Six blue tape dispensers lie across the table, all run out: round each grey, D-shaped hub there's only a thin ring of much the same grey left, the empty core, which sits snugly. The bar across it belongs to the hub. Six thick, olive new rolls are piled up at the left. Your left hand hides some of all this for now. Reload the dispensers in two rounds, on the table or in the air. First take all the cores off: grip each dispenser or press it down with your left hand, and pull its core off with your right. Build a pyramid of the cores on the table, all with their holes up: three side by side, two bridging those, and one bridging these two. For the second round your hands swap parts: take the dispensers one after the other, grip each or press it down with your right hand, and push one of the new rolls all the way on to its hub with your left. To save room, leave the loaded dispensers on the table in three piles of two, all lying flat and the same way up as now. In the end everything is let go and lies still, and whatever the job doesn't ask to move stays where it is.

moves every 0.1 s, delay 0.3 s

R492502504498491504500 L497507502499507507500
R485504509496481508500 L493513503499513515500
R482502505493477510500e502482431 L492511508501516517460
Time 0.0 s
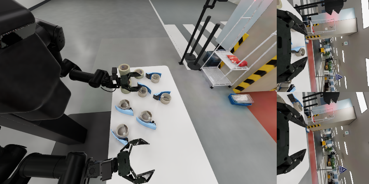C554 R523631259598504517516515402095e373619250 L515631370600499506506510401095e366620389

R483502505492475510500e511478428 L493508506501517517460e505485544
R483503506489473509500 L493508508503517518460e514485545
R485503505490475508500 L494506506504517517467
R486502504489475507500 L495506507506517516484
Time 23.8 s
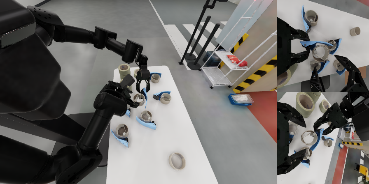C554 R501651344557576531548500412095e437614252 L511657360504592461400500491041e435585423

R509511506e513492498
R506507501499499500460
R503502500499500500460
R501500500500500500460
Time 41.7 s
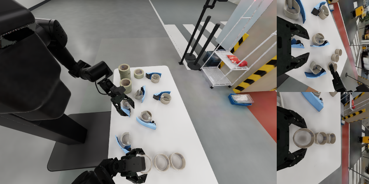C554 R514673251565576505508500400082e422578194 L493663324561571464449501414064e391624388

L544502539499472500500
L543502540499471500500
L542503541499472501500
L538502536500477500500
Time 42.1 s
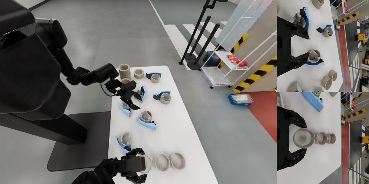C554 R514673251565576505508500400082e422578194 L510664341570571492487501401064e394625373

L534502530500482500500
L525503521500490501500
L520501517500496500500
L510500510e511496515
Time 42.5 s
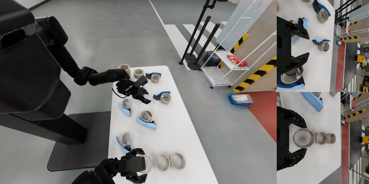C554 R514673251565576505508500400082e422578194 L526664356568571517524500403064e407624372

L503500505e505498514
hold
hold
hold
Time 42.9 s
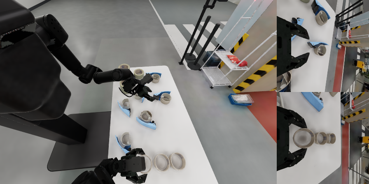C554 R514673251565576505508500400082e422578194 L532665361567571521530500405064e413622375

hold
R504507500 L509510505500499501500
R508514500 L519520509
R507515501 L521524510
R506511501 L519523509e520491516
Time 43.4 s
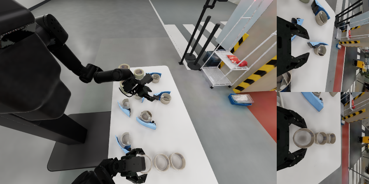C554 R514674251565576505508499400082e422578194 L533666361567571521530500405064e414622376

R503505501500500500514 L515518506e518491517
R501502501500500500514 L512514507
R500500500500500500512 L506508500500500500460
R500500500500500500507 L502503501500499500460
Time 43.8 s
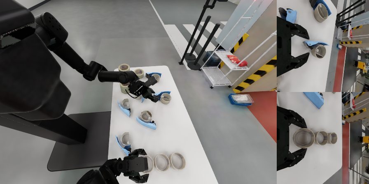C554 R517678251565576505508500400082e424581196 L541674365566572521531500405064e420619379

R493490499 L501500498500500500460e506495513
R487479498 L500499499500500500460e507494517
R484474497 L501499502501501500460
R484473497 L501499499500501500460
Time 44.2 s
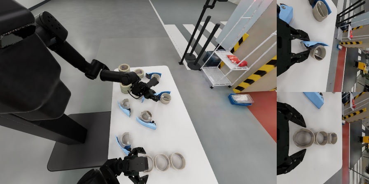C554 R517678251565576505508500400095e424581196 L543677365566572522532500405041e424618381

R486478498
R489483498
R493492498 Le505495511
R497497499 Le504496510
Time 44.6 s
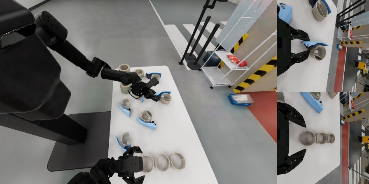C554 R511668251565576505508500400095e421574192 L543677365566572521531500405041e425616385

L500500502
hold
hold
hold
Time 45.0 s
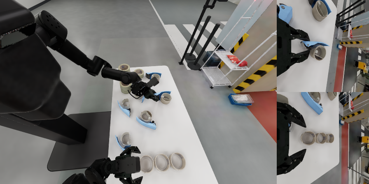C554 R509665251565576505508500400095e419571191 L543676366566572522531500405041e426616387

hold
hold
hold
hold
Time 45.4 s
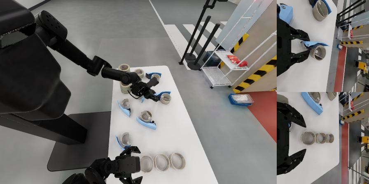C554 R509665251565576505508500400095e419571191 L543677365566572521531500405041e426616387

L501496500
L501492500
L489478491500502500490
L477468483500505500490
L465471468499509499490e481505517
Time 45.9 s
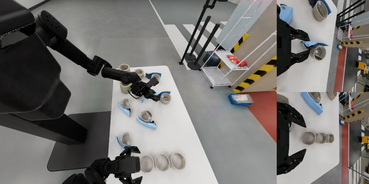C554 R509665251565576505508500400095e419571191 L543676366566572522531500405041e425616388

L458478461500510499490e479505515
R492501511500494501500 L455483453500511500490
R483502523500487502500 L456483449499511500490
R477502532500479502500 L457483452500511500490
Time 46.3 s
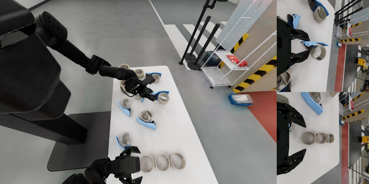C554 R509665251565576505508500400095e419571191 L533665358567572517524500403041e421617392

R476501535499475502500 L456484451500511500490
R475501535499474503500 L453482453499512500490
R476500536499473503500 L450482456499512500490
R477500535498473502500 L447482465499512500490
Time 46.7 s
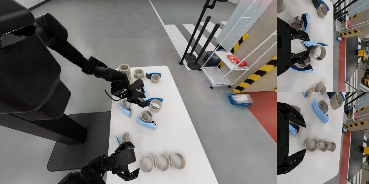C554 R501666260560578518530500404095e419570190 L515658340569572508510501400041e413620392

R477500538499473502500 L442483471499513500490
R475500539499473502500 L438488484500514500490
R476500538498473502500 L435492492500514500490
R475500539498473501500 L437506502500513500490
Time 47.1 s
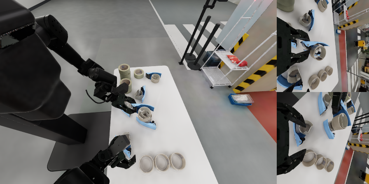C554 R491667274545581537564500423095e421570191 L495651324570572495493500400041e406622392

R476499540498473501500 L439517504500513501490e451485539
R474500540498473501500 L451532509500512501490e458480540
R475499541498472501500e520520519 L462539509500511501490
R475500538498474501500e520520520 L476542511501508501490
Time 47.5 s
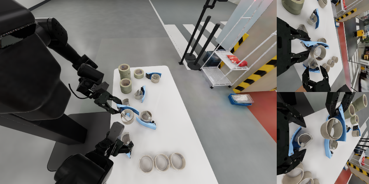C554 R480668288526584548588500453095e426574195 L472650322568571483475501403041e393619404

R477499537499477500500 L483541506500507502490
R481500529499485500500 L491536505501504501490
R485500523500493500500 L494531504
R492500513 L496523501
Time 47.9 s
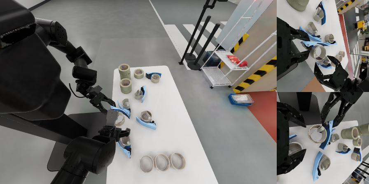C554 R470669302506586550599500489095e434581201 L459664325565571473461500408041e382611417

R497499506 L497517501
L498509500
L498504499
L498501498
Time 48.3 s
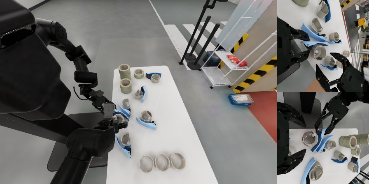C554 R465669309501587550600500498095e438584206 L458675327564571472459501409041e381610419

L498501499
L498501499
hold
hold
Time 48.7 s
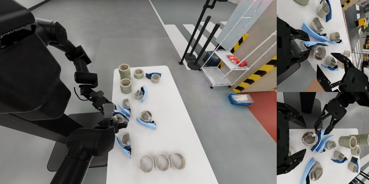C554 R465669309501587550600500498095e438584206 L458676327564571472459501409041e381610419

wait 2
R501510506500501500500
R502519512500503500500
R498523513
R497522512
R498518509
R498514507
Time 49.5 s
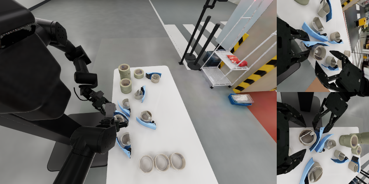C554 R466673312502586550600499496095e439587209 L457676327564572472459501409041e381610418

R499508504500500500460
R499503501500500500460
R499501500500500500460
R500501499500500500460
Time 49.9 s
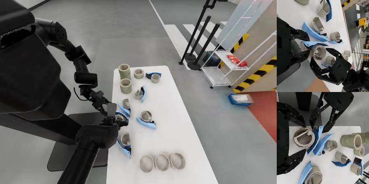C554 R465679316502586550600500496093e440591212 L457676327564572472459501409041e381610418

R500501499500500500460
R500501499500500501460
hold
hold
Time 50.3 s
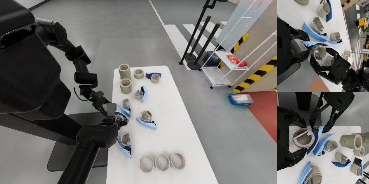C554 R465679316502586550600499496082e440591213 L457676327564572472459501409041e381610418

hold
hold
hold
hold
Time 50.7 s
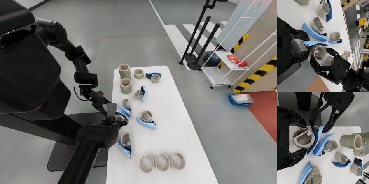C554 R465679316502586551600500497082e440591212 L457676327564572472459501409041e381610418

R500488499
R500476499
R502457502 L501501502
R502445505 L501504505
R522454490501508498490 L501501503
R541466476500517498490 L501500502
R553483464500524498490
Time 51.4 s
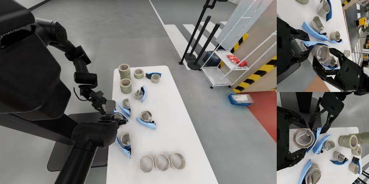C554 R464669315501587549600502496082e441588211 L457676326564572471459500409041e380610418

R556493462500527498490e483504490
R555500458500528500490e485507494 L500500499500500500517
R554498461501528500490 L500500499500500500517
R556498460500528499490 L500499499499500500515
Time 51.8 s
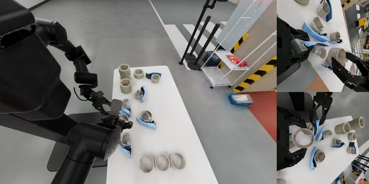C554 R480658305514587548596500471082e439585207 L457676327564572472459501409041e380610418

R555499460500528500490 L500500500500500500507
R554499462501528500490 L484482507
R554499462501528500490 L468464514
R554499463501528500490 L477448516500499503508
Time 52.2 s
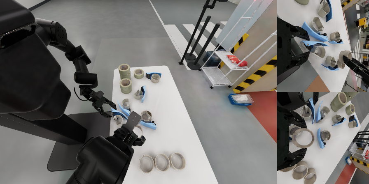C554 R502658288532587538577499436082e435588206 L457676327564572472459500409056e380609419

R554498463501527500490 L495440516500496505508
R554497464501527499490 L521444528501494503507
R554496464501527499490 L533458541502493504500
R546500471501522500490 L544476552503492504500
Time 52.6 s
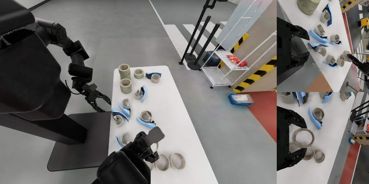C554 R523658272544587522546499411082e437592211 L449662333561575474461500408060e379603426

R541501476501517500490 L548487554503492504500
R528507484501509499490 L548500556503491505500
R517512491500504499490 L548505555503491505500
R506510498 L547509555502492507500
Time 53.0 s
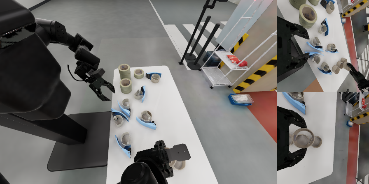C554 R543658257549587506513499401082e444593218 L459649348556581481469499405064e387597432

R502502502 L547511554502492507500
R502498503 L547511555502491506500
R502498502 L545511553501491507500
R502498502 L544512552501491507500
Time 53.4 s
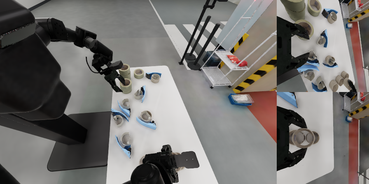C554 R549662253549587503507499400082e447593221 L477652369549586489480499402064e396590437

R502498502 L545512552501492507500
R501499502 L543512551500492508500
L545511552500491507500
L544511551500491507500
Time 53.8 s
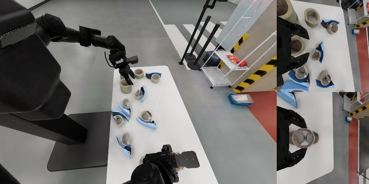C554 R549662253549587503507499400082e447593221 L494657390541591496491500400064e406589436

L542511550500492507500
L538508544500493506500
L533507538500494505500
L525505528500496503500
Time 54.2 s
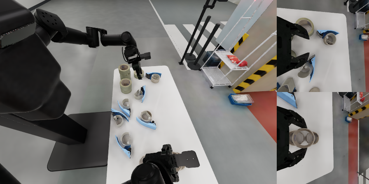C554 R549662253550587503507499400082e447593222 L511662410531595500501500400064e422587431

L518503523e521479494
L510502512e510486499
L503500508
L500500502
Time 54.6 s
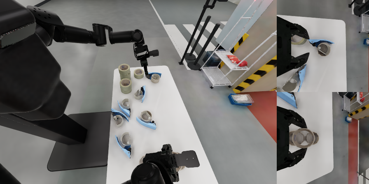C554 R549662254550587503507499400082e447593222 L523665424526597502507500400064e437581425

hold
hold
R499507499 L502504504500502491500
R499514499 L503510507500504483500
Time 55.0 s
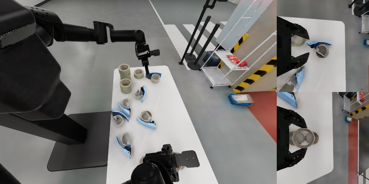C554 R549662254550587503507499400082e447593222 L525666426525597502508500400064e438578425

R497517500 L500523505501503490500
R497514500 L505529498
R498508500500500501514 L509525495
R498504499500500501513 L506519500
R499501500501500500512 L504509500500500500460
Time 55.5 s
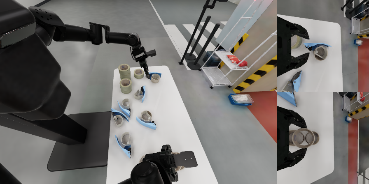C554 R549666254550586503507499400082e446594222 L527671428540592502505500400064e429582430

R499501499500500500507 L502502500500500500460
R492484498 L501499500500500500460
R486468497 L501500499499500500460
R488463497 L501500499499500500460
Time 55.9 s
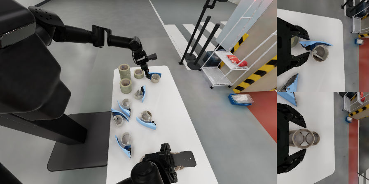C554 R549667254550587503507500400094e446594222 L529677428539592502505500400049e432584426

R489470496 L501500499500500500460
R494484497
R499495498
hold
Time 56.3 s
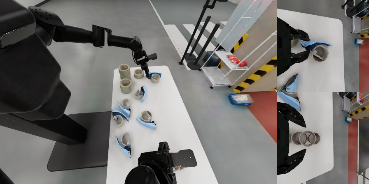C554 R544656254549587503507499400095e444593219 L529677428539592501505500400041e433584426

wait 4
R495499515501494500500 L500496500
R490498530501488499500 L500492501
R486498542500479498500 L497475493500501499490
R485498547500473497500 L495460485500502499490
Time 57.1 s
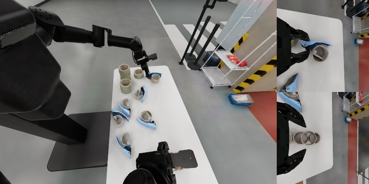C554 R543653254550587504508500400095e444593218 L529677428539592501505500400041e432584427

R485496547500471497500 L489462466500504499490
R485496547501471497500 L483471453500505499490
R484496547501471497500 L477483444499506500490
R484496547501471497500 L477488444500506500490
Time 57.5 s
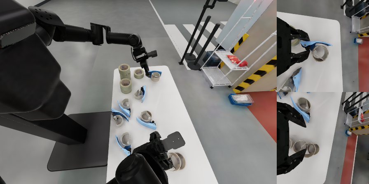C554 R538653271548585521538501408095e444591217 L527667423539592501503500400041e430582429

R484496547501471497500 L476491443500506500490
R484497547501471498500 L477491441500505500490
R483498547501471498500 L477491442500505500490e496519489
R484498548502471498500 L477491440499506500490e498519487
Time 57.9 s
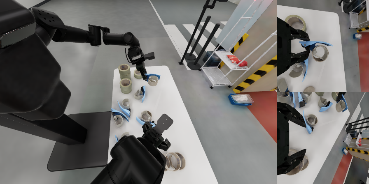C554 R531651291538582542573501431095e448586215 L518659402539592499496500400041e425586430

R483498548502471499500 L477491442499505500490
R484498547502471499500 L477491444499505499490
R484498548502471500500 L479496451499505500490
R484499548502471500500 L481500458500504500490
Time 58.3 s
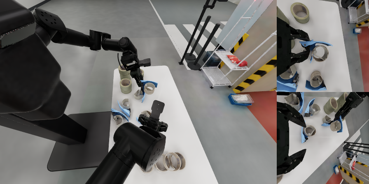C554 R524650310520580557594500467095e454581219 L509655379539592497489501401041e424592426

R486498546502474500500 L488507472
R487498542502477500500 L491514480e501502497
R490498534501486500500e509504531 L495511493e501496503
R493499527500495500500e504505522 L498503499
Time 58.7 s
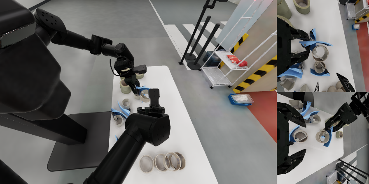C554 R517649329495578563600501508095e461579230 L502654361539592494484501401041e425597421

R495499516
R498500506
hold
hold
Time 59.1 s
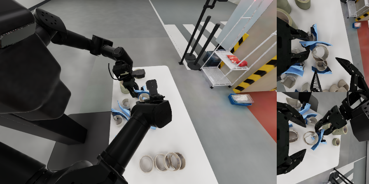C554 R513648341484577562597501524095e465580241 L501657357539592494483500401041e426597421

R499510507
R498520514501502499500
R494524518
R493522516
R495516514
